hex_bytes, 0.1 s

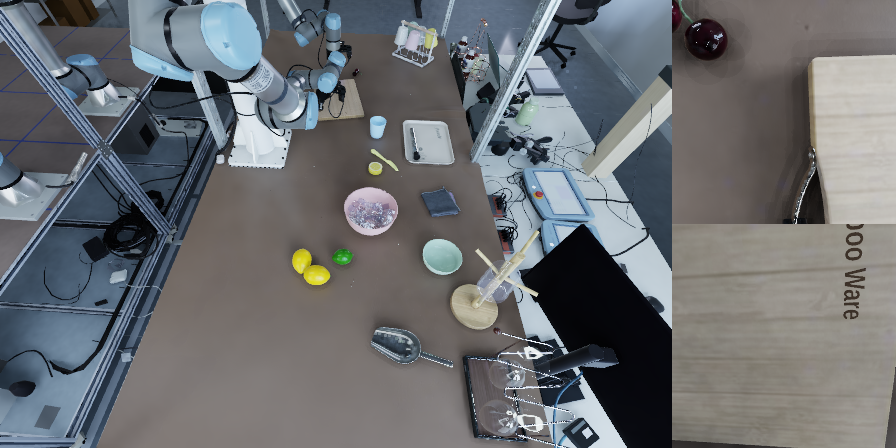R -107 979 1401, -36 93 9, 6 12 -99, 0. L -14 982 1712, 0 100 -2, 8 -2 -100, 6. Camera 1002, 0 82 58, 100 0 0

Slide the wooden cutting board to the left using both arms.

8047F5800800800800FFF8037F48038118047EBFFE
